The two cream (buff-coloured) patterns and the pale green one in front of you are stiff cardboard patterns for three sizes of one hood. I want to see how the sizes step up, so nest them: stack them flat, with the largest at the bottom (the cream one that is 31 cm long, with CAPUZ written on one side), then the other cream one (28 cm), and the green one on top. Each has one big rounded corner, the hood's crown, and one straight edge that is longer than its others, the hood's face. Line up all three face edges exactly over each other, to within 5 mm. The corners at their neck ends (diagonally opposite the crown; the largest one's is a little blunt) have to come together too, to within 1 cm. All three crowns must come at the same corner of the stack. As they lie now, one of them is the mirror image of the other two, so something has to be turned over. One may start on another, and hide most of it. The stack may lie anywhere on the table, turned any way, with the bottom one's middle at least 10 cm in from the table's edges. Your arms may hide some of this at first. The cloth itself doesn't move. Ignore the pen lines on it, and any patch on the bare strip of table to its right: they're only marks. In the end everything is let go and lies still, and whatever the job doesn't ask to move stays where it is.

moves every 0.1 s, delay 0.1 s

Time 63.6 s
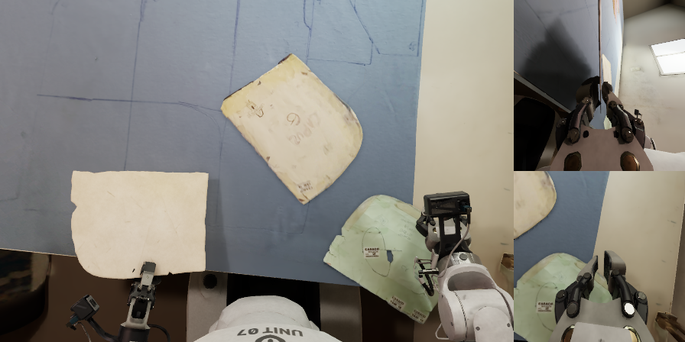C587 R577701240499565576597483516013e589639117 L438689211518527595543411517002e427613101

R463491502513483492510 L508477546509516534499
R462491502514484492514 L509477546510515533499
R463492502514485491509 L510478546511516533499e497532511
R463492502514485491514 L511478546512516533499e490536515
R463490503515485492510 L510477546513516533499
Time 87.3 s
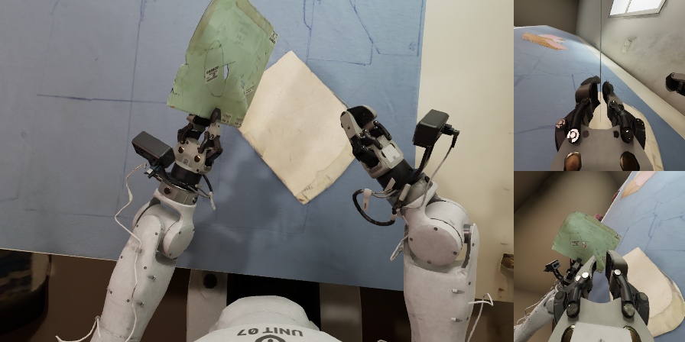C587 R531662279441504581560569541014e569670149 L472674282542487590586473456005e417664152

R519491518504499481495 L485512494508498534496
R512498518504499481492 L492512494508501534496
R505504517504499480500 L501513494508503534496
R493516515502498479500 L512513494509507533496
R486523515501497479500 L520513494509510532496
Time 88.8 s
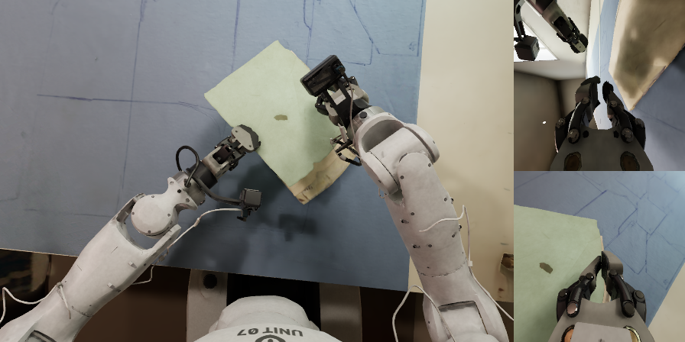C587 R520691302458558569579486560000e579669186 L488696273572525564483597482005e393655173

R498519502 L502517499501502503496
R498514500 L502512500e500500506
R500506500 L500506501e499499505
R500503499 L500503500
hold
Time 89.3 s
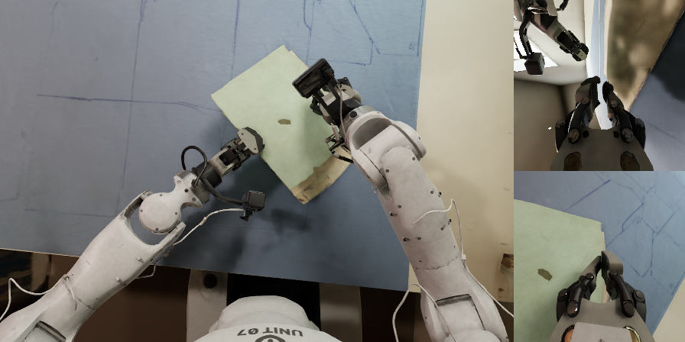C587 R520697302458559569578483561000e579669187 L489701273573526563481597483005e394656176

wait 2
R500503499 L505503499
R500506500 L512506498
R499507500 L510508498
R499508499 L504508499
R499507499 L500508501
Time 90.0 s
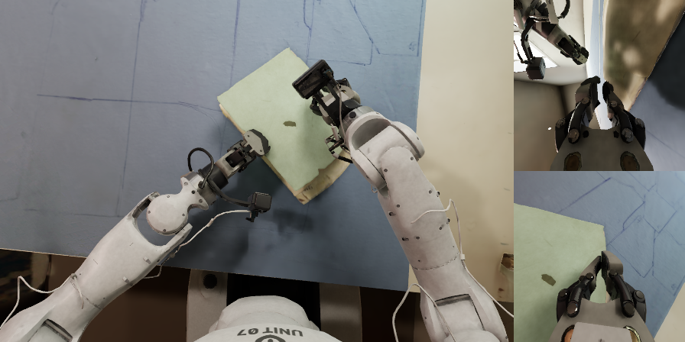C587 R519698302458559569578483561000e579669187 L492703272573526563481597483005e396657176

R499507499 L501506500
R499507500 L501504500e497498506
R499507500 L501502500e496497507
R499507499 L499504500496500505514
R499507499 L498507499492500510507
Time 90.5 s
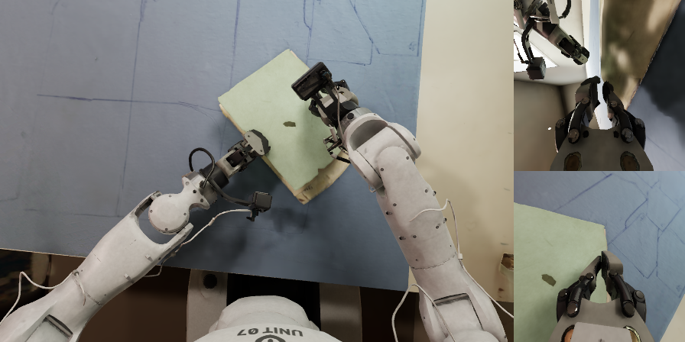C587 R519702302458559569578483561000e578669186 L492707272572530563478596480007e396656179

R499507499 L500505499491500511512
R499507500 L502503500491500510506
R499507500 L502503500491500510513
R499507500 L502503501491501510510
R500507500 L504503502490501510514
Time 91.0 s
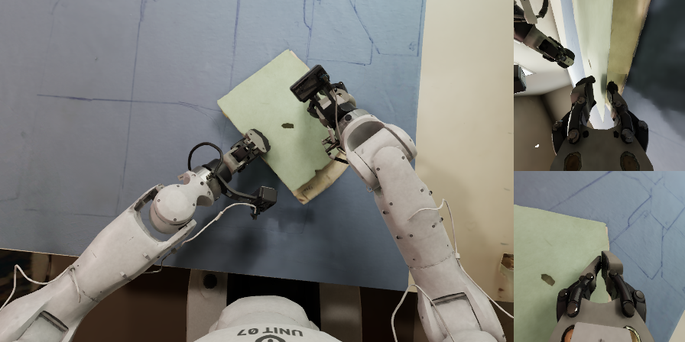C587 R519705302458559569577483561000e578669186 L491711271564552557460585466023e395656182

R499507500 L504504503491500510509
R500505500 L504500503495500505506
R499502499 L503498501
hold
hold
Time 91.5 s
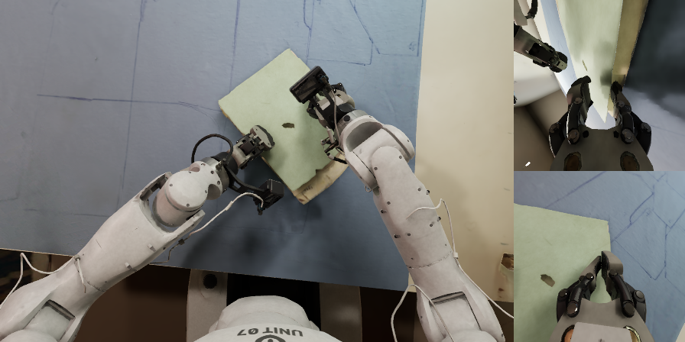C587 R519707302458559569578484561000e577669186 L491712272557564551451577458034e398656187

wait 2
R500505500 L502500500
R500510500
R501511500
R500509499
R501506499
R501506499
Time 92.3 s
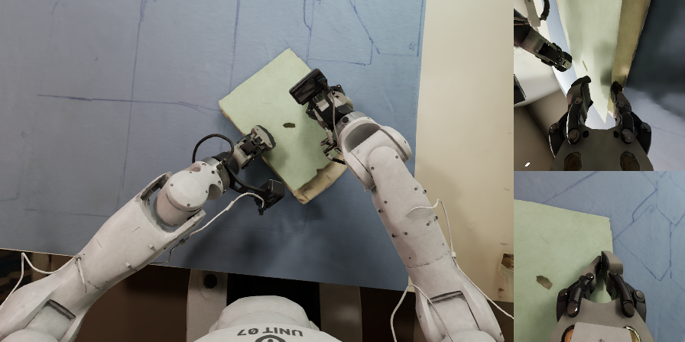C587 R519710302458559569578483561000e577669186 L492712272558564551452577458034e398656187

R501506499 L495500495
R501506499 L490500490
R501507498 L485500486
R501506498 L483499484
R501499499 L481493483
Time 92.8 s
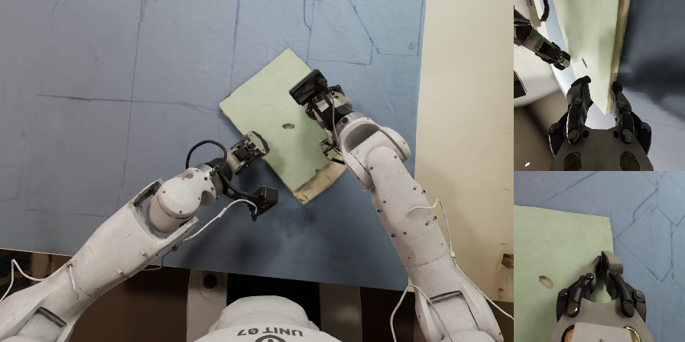C587 R518711302458558570578483561000e577669186 L487712267558564550451577458034e394654183

R501493500 L481488483
R512485509 L487482489
R523479520 L493480495
R537470532 L495475498
R542466537 L494471498
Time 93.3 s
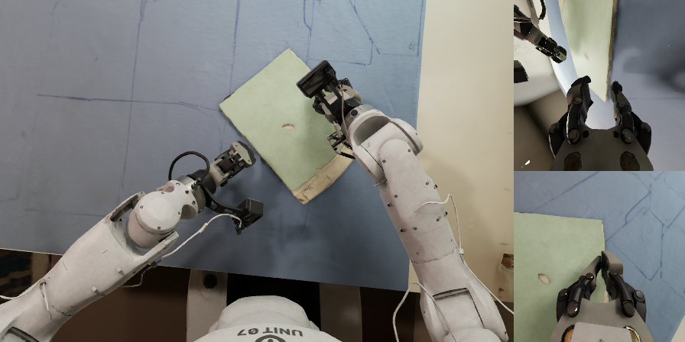C587 R523705306457559568577485562000e579668189 L481705263558564550451576458034e387649179

R536472532 L496476498
R526480523 L497483499
R512491510 L498492499
R507495505 L499497500
R502499501
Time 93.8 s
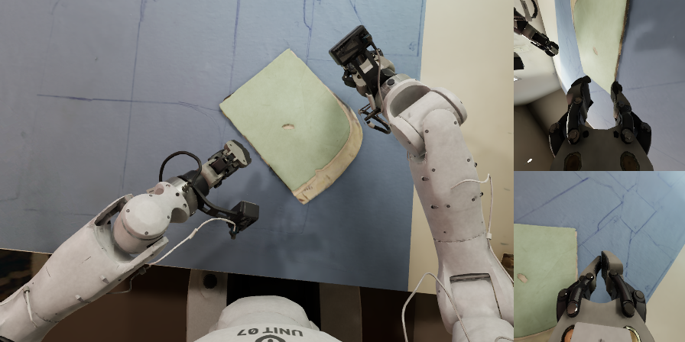C587 R535696316458559569578484561000e583664196 L480696262558564550452577458034e384647178

R502500501 Le497497502
R502499501 Le497496502
hold
hold
hold
